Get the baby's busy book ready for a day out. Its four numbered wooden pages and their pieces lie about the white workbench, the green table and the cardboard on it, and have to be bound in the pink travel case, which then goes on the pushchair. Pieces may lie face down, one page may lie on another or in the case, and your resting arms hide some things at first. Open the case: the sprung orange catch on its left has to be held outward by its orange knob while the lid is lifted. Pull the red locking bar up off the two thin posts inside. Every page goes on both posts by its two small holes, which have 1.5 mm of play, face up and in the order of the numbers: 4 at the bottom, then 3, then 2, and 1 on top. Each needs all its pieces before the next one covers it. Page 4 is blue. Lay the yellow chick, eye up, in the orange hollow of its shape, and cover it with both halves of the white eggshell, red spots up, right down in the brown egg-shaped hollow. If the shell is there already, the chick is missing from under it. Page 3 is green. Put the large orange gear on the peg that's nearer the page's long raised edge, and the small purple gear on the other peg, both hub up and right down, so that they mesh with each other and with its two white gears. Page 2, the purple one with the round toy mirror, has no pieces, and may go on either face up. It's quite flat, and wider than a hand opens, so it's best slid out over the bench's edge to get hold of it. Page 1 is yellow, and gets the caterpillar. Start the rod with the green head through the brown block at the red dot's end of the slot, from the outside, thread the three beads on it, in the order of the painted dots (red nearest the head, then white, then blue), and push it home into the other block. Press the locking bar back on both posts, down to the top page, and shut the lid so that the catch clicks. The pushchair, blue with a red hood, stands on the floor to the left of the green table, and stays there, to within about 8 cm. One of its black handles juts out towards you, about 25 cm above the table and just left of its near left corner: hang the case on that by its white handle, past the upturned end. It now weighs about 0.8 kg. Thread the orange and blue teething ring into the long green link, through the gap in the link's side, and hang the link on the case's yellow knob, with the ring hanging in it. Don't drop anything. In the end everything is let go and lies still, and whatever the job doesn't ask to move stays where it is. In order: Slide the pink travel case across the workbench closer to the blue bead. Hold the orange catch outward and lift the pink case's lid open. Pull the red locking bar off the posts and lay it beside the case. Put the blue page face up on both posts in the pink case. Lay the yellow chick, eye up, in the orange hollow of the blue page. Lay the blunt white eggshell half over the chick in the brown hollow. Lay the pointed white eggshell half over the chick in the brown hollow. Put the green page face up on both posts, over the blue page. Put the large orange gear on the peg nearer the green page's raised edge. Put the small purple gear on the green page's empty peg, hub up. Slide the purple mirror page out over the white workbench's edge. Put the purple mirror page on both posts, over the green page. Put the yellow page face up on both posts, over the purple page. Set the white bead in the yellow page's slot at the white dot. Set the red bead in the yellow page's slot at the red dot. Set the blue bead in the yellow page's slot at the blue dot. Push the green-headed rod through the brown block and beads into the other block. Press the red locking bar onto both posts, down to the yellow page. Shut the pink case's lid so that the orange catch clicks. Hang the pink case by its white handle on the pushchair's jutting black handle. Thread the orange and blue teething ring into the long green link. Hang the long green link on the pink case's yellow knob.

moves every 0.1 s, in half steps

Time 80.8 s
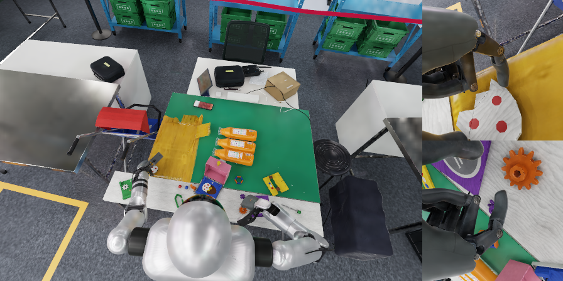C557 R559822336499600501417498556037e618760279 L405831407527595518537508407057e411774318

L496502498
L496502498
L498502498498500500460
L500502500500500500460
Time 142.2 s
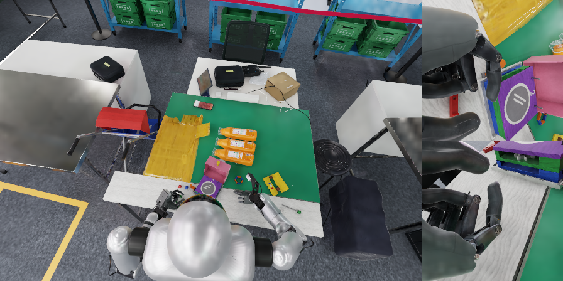C557 R543819363405521523528588538013e601771288 L465806350598509518516519403018e412783264

R593502511529458452507
R591500511529458452506e559436534
R591500513529458452506e552436532
R593496515529456452505
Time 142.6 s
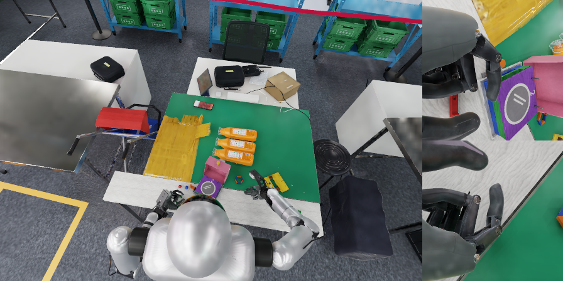C557 R562820364416554497538561569019e613759295 L465806350598509518516519403018e412783264

R591496513529456454507
R587498512529458454506
R587500510529458454507
R585500510529458456505
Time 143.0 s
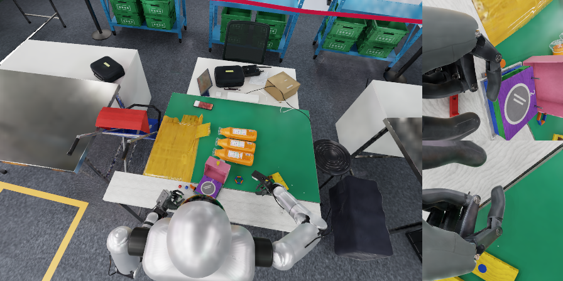C557 R578821365439578488529536589025e618751296 L465806350598509518516519403018e412783264

R587500510529458456506
R585500508529456454505e515492485
R585500508527458454507e513498479
R582508500525460456506
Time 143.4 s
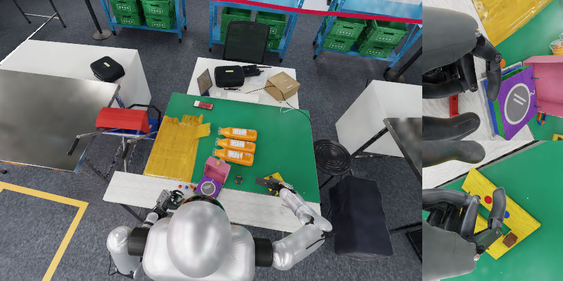C557 R597821368477597494501506600031e621748294 L465806350598509518516519403018e412783264

R582506500525458456507
R585502504527456456505
R585502506527458454506e507506479
R585504504527458454506e500514478
